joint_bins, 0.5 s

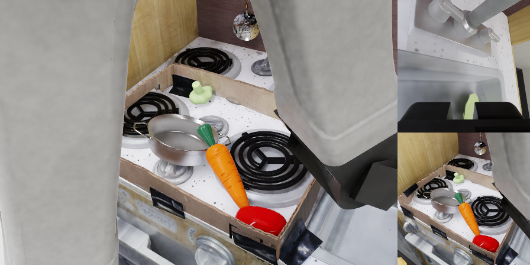R joints -36 106 35 32 9 -52, 287 -281 -11, 53 -58 -61, -2 -73 68, 3. Camera -20 -160 340, 61 45 -65, 55 -83 -7

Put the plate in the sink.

128 129 129 128 128 128 0
